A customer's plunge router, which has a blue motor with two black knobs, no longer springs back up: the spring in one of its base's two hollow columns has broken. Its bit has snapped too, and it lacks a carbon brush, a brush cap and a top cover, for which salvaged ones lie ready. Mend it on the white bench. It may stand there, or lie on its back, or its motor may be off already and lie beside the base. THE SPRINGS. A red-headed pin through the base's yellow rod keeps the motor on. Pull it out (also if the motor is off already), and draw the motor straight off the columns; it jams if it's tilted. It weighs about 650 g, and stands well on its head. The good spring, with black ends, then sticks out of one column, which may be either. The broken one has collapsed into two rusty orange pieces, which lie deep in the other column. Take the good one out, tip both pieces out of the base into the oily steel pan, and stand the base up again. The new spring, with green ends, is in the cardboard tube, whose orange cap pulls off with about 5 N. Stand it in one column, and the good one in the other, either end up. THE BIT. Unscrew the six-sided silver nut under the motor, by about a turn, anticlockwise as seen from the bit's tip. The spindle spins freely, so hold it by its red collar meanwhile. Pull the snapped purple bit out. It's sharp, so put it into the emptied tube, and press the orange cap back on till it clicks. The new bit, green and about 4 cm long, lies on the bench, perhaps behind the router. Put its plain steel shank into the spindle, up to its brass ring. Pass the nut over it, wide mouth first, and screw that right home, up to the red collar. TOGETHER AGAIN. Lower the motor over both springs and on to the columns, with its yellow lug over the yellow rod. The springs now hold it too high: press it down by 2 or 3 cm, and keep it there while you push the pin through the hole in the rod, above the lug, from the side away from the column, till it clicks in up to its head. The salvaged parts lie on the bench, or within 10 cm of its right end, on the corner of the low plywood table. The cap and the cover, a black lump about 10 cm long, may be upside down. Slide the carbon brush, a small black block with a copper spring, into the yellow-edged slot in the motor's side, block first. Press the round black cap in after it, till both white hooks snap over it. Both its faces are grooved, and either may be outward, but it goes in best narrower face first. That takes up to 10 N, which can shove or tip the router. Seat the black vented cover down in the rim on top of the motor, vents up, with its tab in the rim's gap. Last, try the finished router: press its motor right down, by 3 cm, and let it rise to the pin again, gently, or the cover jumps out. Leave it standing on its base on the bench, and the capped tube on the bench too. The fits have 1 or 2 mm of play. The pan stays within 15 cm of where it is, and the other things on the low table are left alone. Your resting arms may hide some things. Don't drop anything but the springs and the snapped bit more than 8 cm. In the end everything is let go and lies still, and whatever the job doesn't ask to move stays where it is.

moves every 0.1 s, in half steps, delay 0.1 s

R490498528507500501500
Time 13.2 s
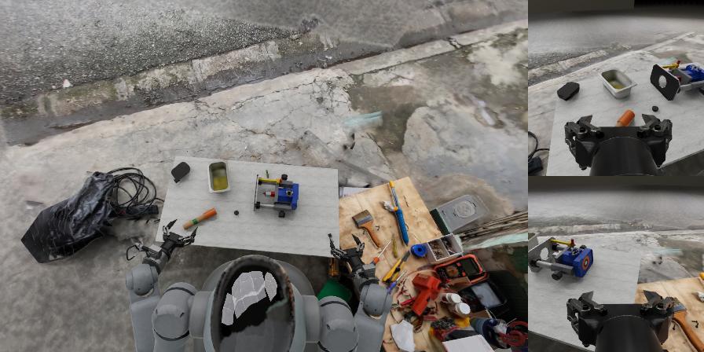C567 R585792302484557581598499520097e562759159 L420791315529555578594501465096e424761171

R479496557514498504500
R471494568516498505500e538522527
R482498546511498503500e547498511
R476502543508496502500
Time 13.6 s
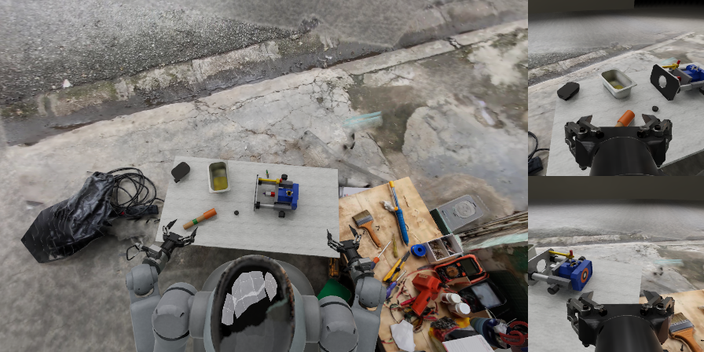C567 R582791313483549586598499520097e565764163 L420791315529555578594501465096e424761171

R476502556511498503500
R469496569516496505500e533528539
R479500546511498503500e538508523
R473508542504492498500
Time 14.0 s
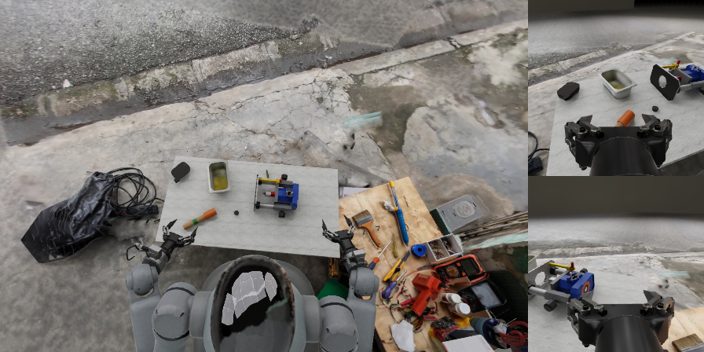C567 R577790324481540589598499522097e571768169 L420791315529555578594501465096e424761171

R464506554503486496500
R459504563504484495500
R474506539501488497500
R467512532493482492500e572498547
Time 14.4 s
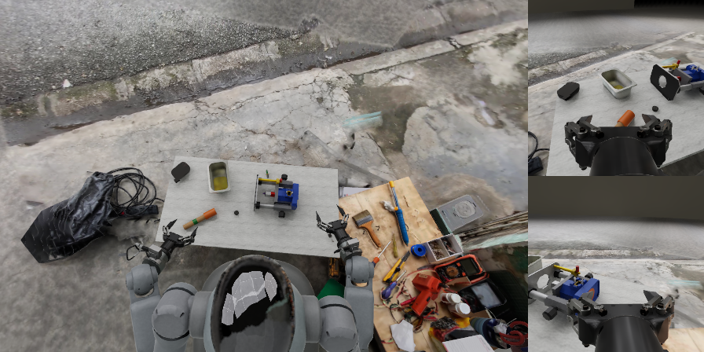C567 R571790334474538589595496530097e581771178 L420791315529555578594501465096e424761171

R455518538490472485500e602490570
R451516536487466480494
R457522526482466480494
R460520522483468482493
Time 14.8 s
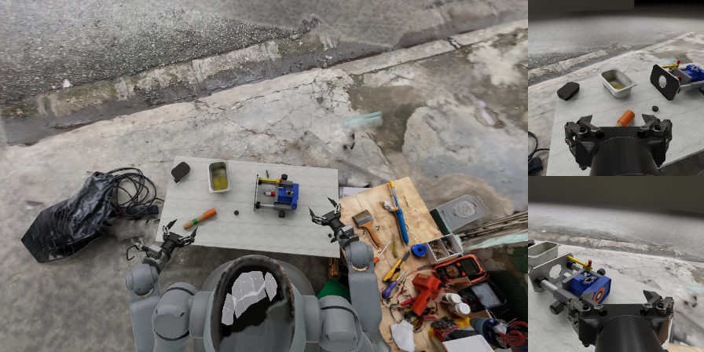C567 R562793341462548579587491548095e597770192 L420791315529555578594501465096e424761171

R461522521485468481500
R461524517485466481495e588448598
R461524517484466484500e582440603
R465528515484466484495
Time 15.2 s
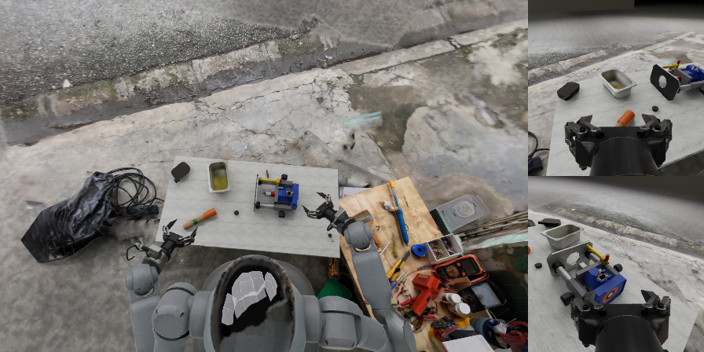C567 R553796345451561563572487568088e613764211 L420791315529555578594501465096e424761171

R465528515484466484500
R464528517485466485500
R464526517484466488500
R463528516485464490495e500476605
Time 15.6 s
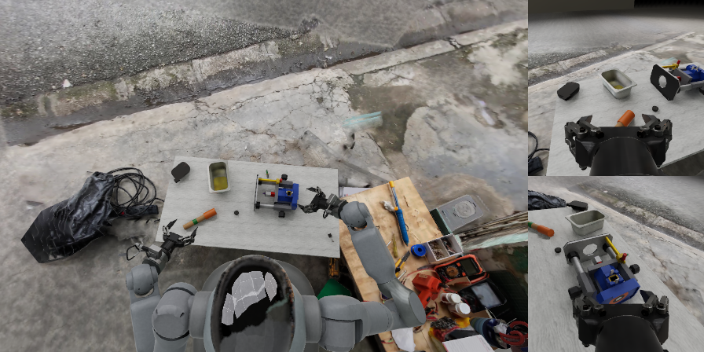C567 R545800349445571543551488585085e620757233 L420791315529555578594501465096e424761171

R460524519486464492495e490480603
R478522510490480494500
R478518510494484497500
R474516507491478496500
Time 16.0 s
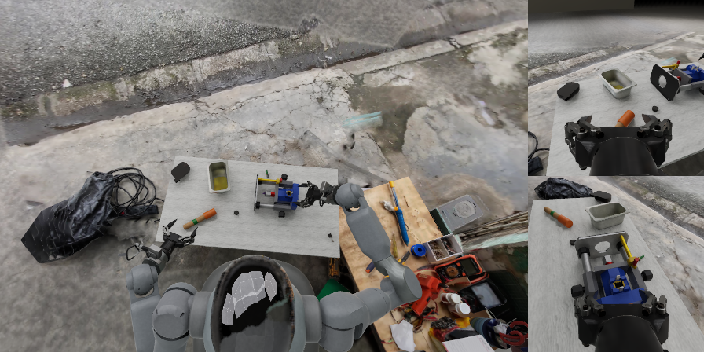C567 R539803352442577526532493594080e619754250 L420791315529555578594501465096e424761171

R474510514491478496500
R484510509496488497500
R488510507496492497495
R488508507496488497495e497480536
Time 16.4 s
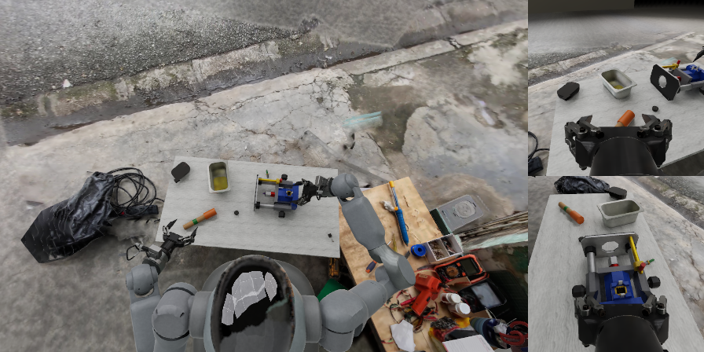C567 R535805353441579515520496598080e616753260 L420791315529555578594501465096e424761171

R484504509496488497500e496474539
R491510505495490496500
R489510501495490498500
R489508506496492497500
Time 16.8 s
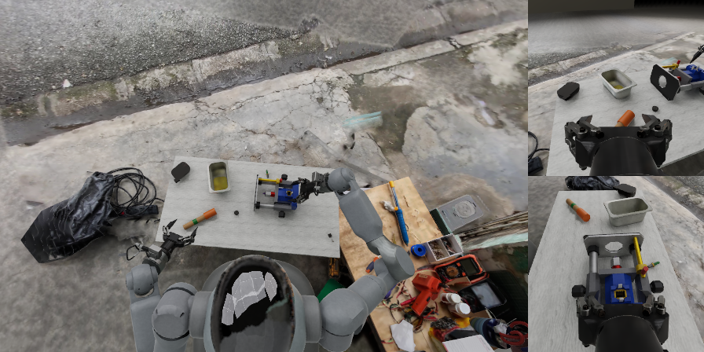C567 R533806355441581508512499599076e615749266 L420791315529555578594501465096e424761171

R490506508496492497500e496478530
R493504504497494499500e502480520
R501506502
R502506499
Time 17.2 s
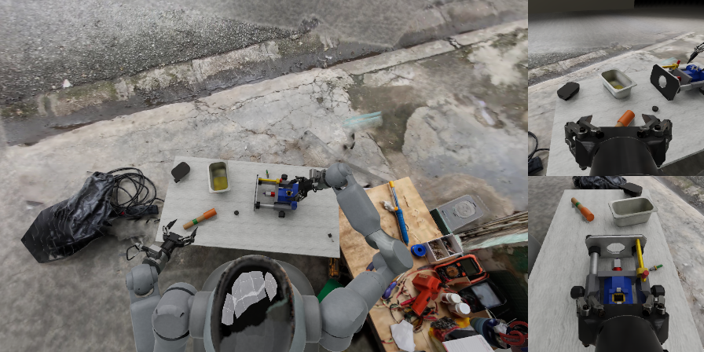C567 R531807356442581504508501600076e613747270 L420791315529555578594501465096e424761171

hold
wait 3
R488522502
R479538503503500501500
R478538498
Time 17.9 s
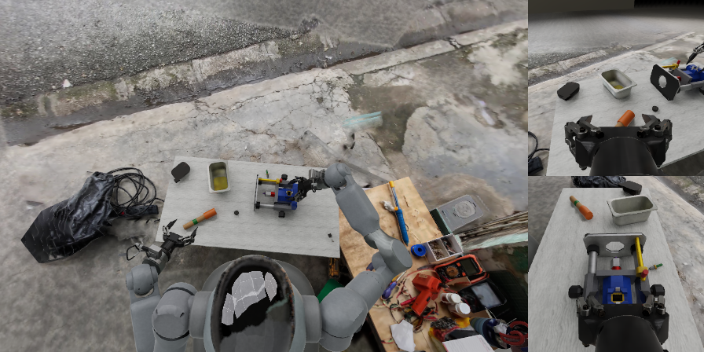C567 R530809356442581505508500600076e613748271 L420791315529555578594501465096e424761171

R485532497
R486526503e495498507
R486526499e498496508
R493520499
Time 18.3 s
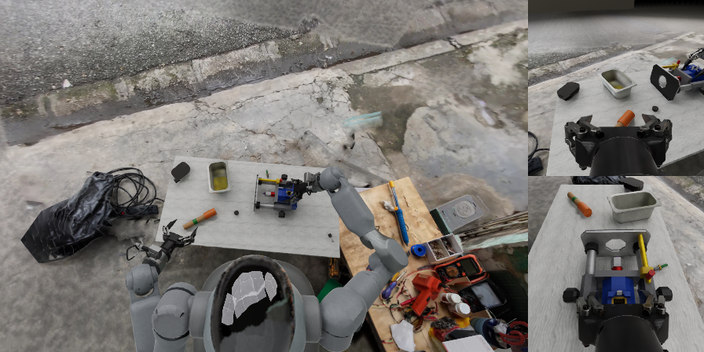C567 R526816356442581505508500600076e611750271 L420791315529555578594501465096e424761171

R494514501
R492512502
R493514499
R494514497
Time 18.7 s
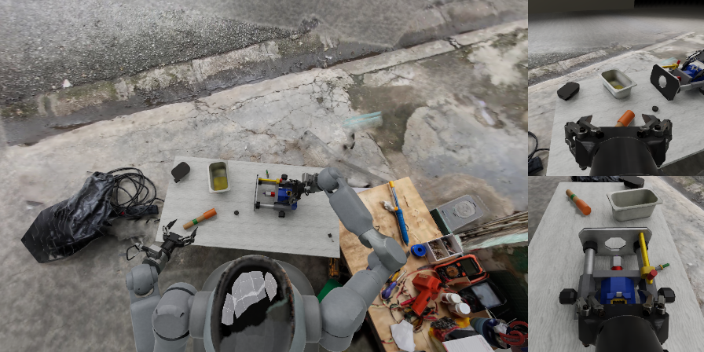C567 R525818357442581505508499600076e610750272 L420791315529555578594501465096e424761171

R495514498
R493514499
R496510500
R499506498
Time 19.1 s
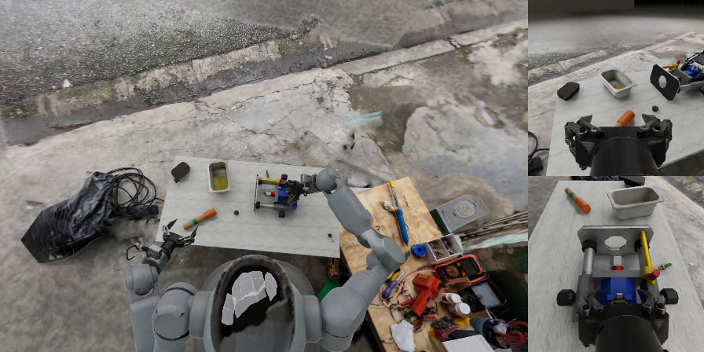C567 R524820357442581505508500600076e609751273 L420791315529555578594501465096e424761171

R500502500500500500460
R499502498500500500460
R500502500500500500460
R500502500500500500460
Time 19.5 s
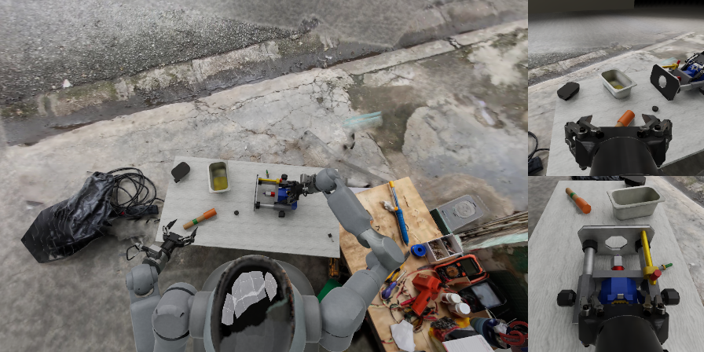C567 R524821357442581505507500600066e609751273 L420791315529555578594501465096e424761171

R500502500500500500460
hold
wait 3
R505490509501492493490
R510478518499484487490
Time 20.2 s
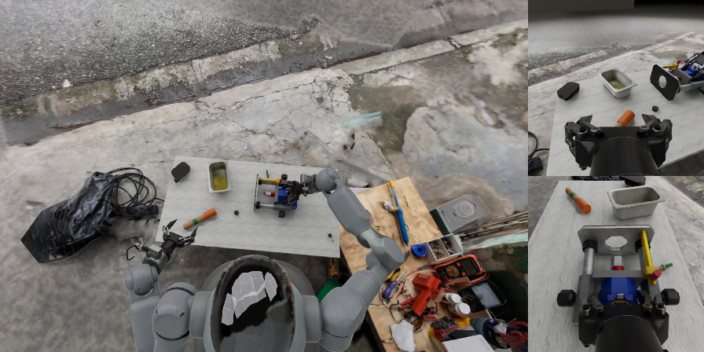C567 R524821357442582504506500600066e608750274 L420791315529555578594501465096e424761171

R508468527501478481490
R505464534502476478490
R500462537504474477490
R498462538504474477490e463430570
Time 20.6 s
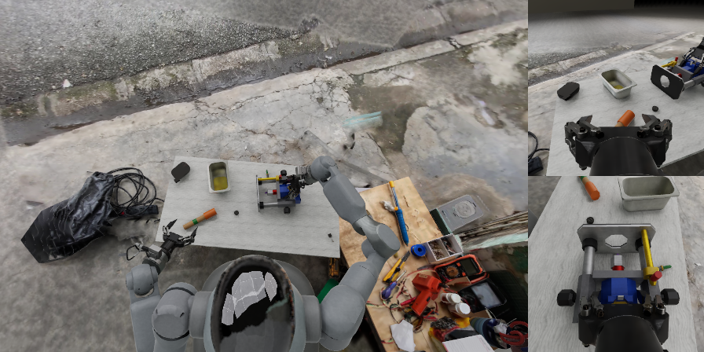C567 R527817361455589496490500600066e603743285 L420791315529555578594501465096e424761171

R495462537506474478490e464424568
R494464535508472477490
R491468530507472476490
R486466533508474477490
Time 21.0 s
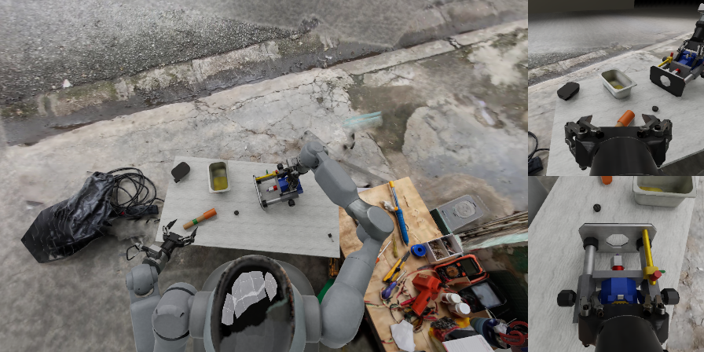C567 R527811367473596492471500596066e595731297 L420791315529555578594501465096e424761171

R485464531511474478490e460432543
R486466528513474477490e461424537
R487468526514474476490
R485470522514474479490
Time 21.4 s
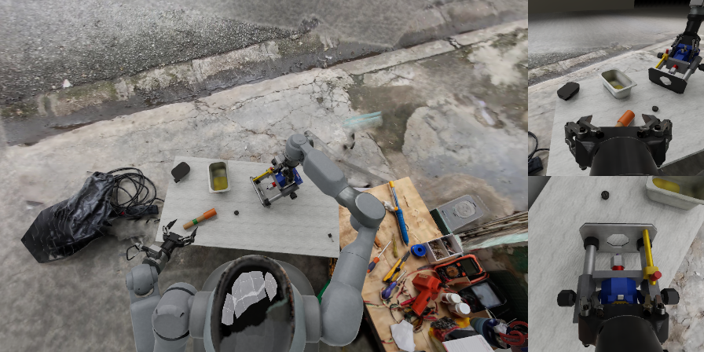C567 R525806373490599495453500588066e587720305 L420791315529555578594501465096e424761171

R481470520515474478490
R481470520516474480490e468436520
R478470514517474481490e470428516
R484472513520474478490
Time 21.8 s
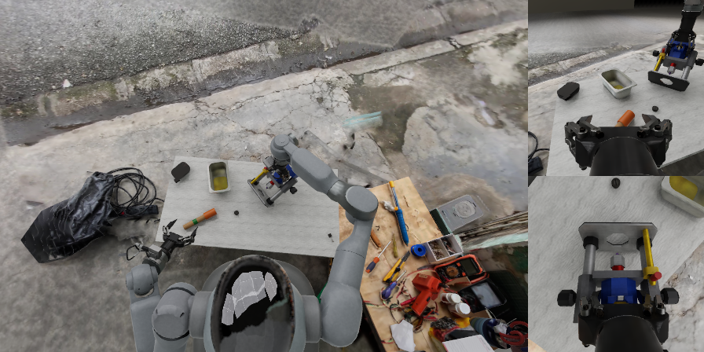C567 R521803376505600504438500578066e580712308 L420791315529555578594501465096e424761171

R481476508520474478490
R478476505520474482490
R480478504523474483490e481446503
R484478504524476482490e481442503
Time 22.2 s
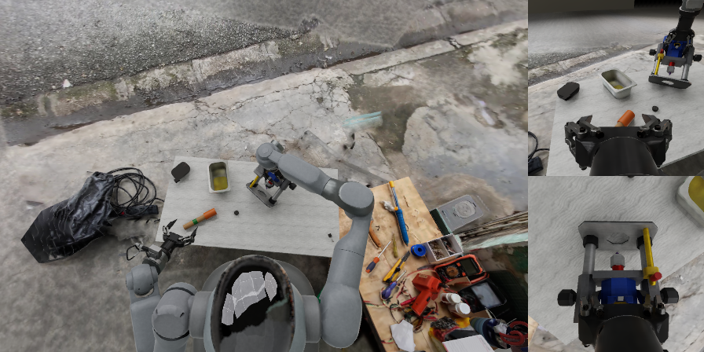C567 R517799377517597519425500566066e576704310 L420791315529555578594501465096e424761171

R485480497524474482490
R483482493523474483490
R484486491524476485490
R487486489525476487490
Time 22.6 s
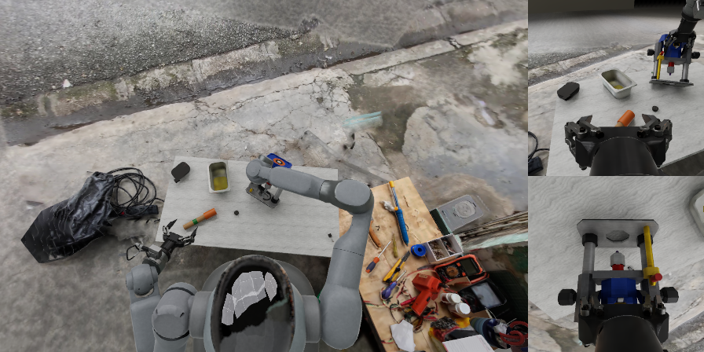C567 R514797375523590538414500551066e573696310 L420791315529555578594501465096e424761171

R488490486526476488490
R490492482527476487490e490474499
R493494479527476487490e490480499
R495498473526476488490
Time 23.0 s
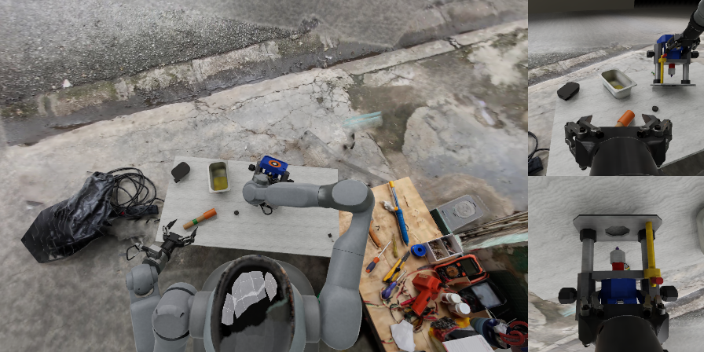C567 R511795373522578558407499536066e571692310 L420791315529555578594501465096e424761171

R499502473525478491490
R504506470525480491490
R509510470520482491490e512528500
R510514469517486493490e523542501
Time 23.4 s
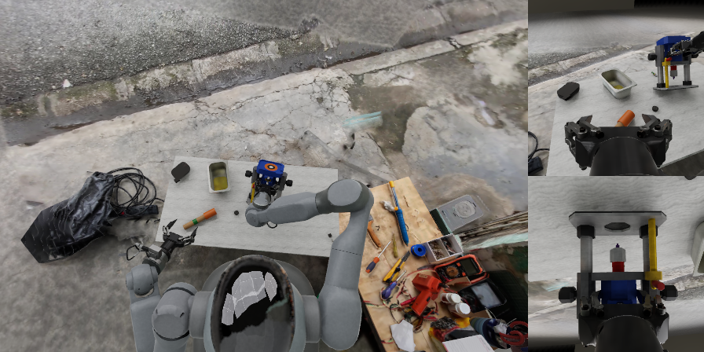C567 R508794369515564576402499519066e569691311 L420791315529555578594501465096e424761171

R514514481506496499490
R515516482504496498490
R517514486507496496490e523536496
R517518481507496496490e528548496
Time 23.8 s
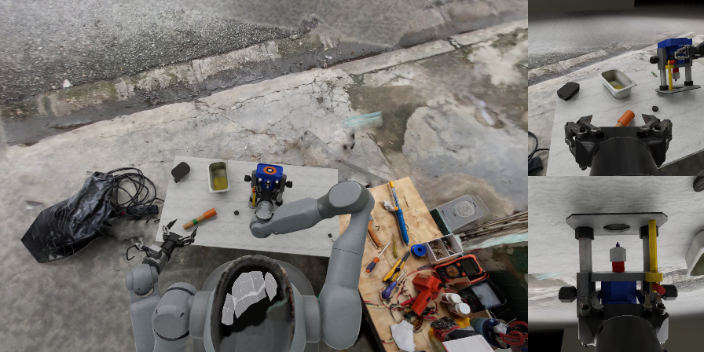C567 R508795366509556582401499512066e572696311 L420791315529555578594501465096e424761171

R517518486
R519516492
R518518495e527542492
R516522496e535556490
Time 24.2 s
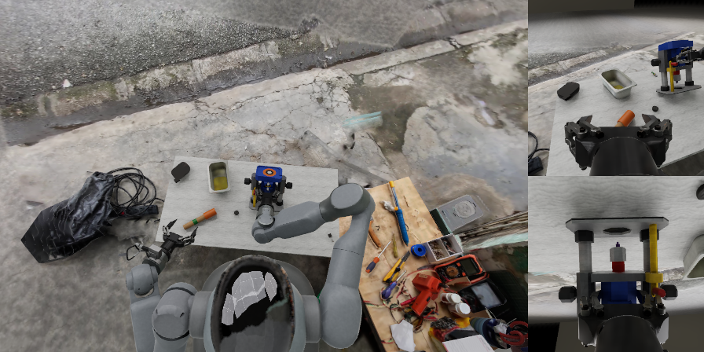C567 R508796364507554584400500509066e575702310 L420791315529555578594501465096e424761171

R518520495497504499490
R518516495
R517516493496504497490e511518496
R517516493496504497490e511516496
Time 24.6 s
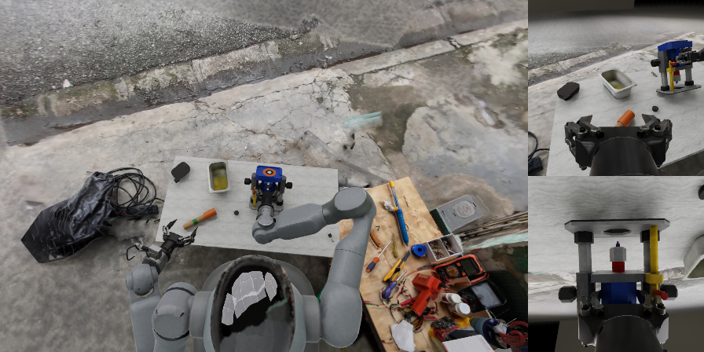C567 R508797365507553585400499509066e578708309 L420791315529555578594501465096e424761171

R517516493495504498490
R517516493495504498490
R517516493496504497490
R517516493496504497490
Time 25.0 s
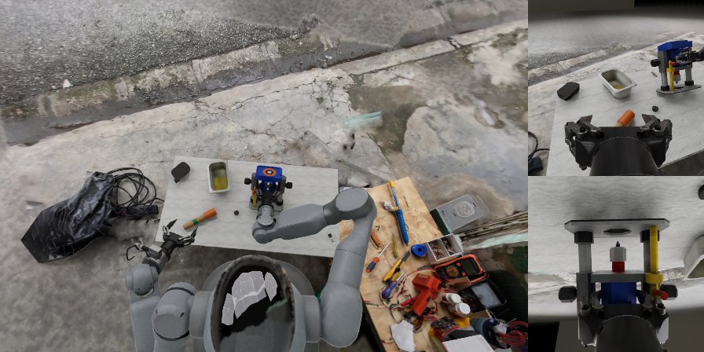C567 R508797365507553584400499509066e579710309 L420791315529555578594501465096e424761171

R517516493496504497490
R517516493496504497490
R517516493496504497490
R517516493496504497490
R517516493496504497490
R517516493496504497490
R510508490496500497490
R504498486496496497490
R502496478496496497490e524514489
R500492475497496499490e526522488
R499494473
R500496470498496501490
